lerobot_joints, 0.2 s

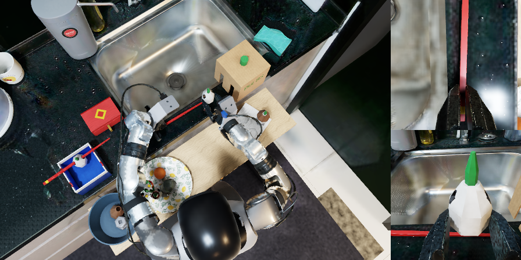R joints -16 -30 7 -18 42 29 -11, 393 -137 76, 96 25 -12, 26 -97 0, 38. L joints -84 26 -63 45 -20 45 -70, 377 29 12, 9 -44 -89, -97 -26 2, 6. Camera 4 45 1070, 29 -10 -95, -33 -95 0
{"right_j1.pos": -16.4, "right_j2.pos": -30.0, "right_j3.pos": 6.6, "right_j4.pos": -18.4, "right_j5.pos": 42.3, "right_j6.pos": 29.0, "right_j7.pos": -10.7, "right_grip.pos": 49, "left_j1.pos": -84.2, "left_j2.pos": 26.0, "left_j3.pos": -63.4, "left_j4.pos": 45.4, "left_j5.pos": -19.6, "left_j6.pos": 45.3, "left_j7.pos": -69.9, "left_grip.pos": 7}

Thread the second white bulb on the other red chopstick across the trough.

{"right_j1.pos": -16.4, "right_j2.pos": -30.0, "right_j3.pos": 6.6, "right_j4.pos": -18.4, "right_j5.pos": 42.3, "right_j6.pos": 29.0, "right_j7.pos": -10.7, "right_grip.pos": 0, "left_j1.pos": -87.2, "left_j2.pos": 28.2, "left_j3.pos": -64.4, "left_j4.pos": 42.9, "left_j5.pos": -19.2, "left_j6.pos": 48.5, "left_j7.pos": -73.5, "left_grip.pos": 0}
